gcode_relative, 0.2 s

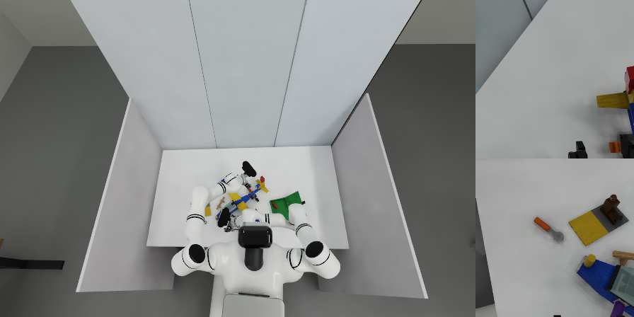R 230 121 104, 17 32 -93, 93 -35 5, 60. L 478 14 118, 35 -22 -91, -80 -58 -17, 49. Camera -90 41 1522, 46 2 -89, 0 -100 -2

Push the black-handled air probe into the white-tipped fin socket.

T1 G91 G1 X23.1 Y-13.4 Z-4.3 A3.8 B-1.6 C-7.2 S61.9
T2 G91 G1 X0.0 Y0.0 Z0.0 A0.0 B0.0 C0.0 S50.1
